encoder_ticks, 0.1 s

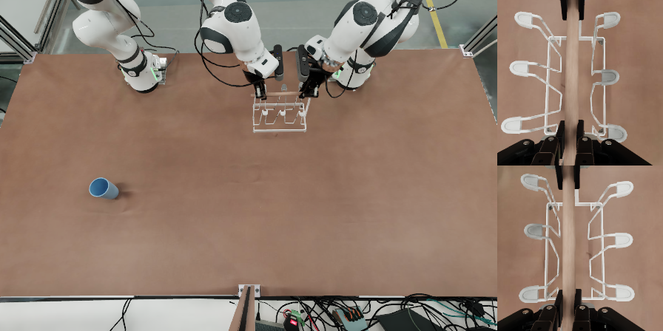R joints 38 13 27 -111 -1 135 -26, 275 68 259, 1 23 -97, 100 2 1, 16. L joints -48 -29 4 -156 -14 137 54, 272 218 260, -1 -29 -96, -100 -3 2, 16. Camera 858 28 1057, -35 -2 -94, 0 100 -2
2479,2198,2350,785,2037,3588,1748,16,1499,1717,2093,268,1891,3608,2660,16

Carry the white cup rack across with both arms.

2466,2168,2360,802,2078,3553,1718,0,1517,1674,2067,304,1926,3531,2614,0
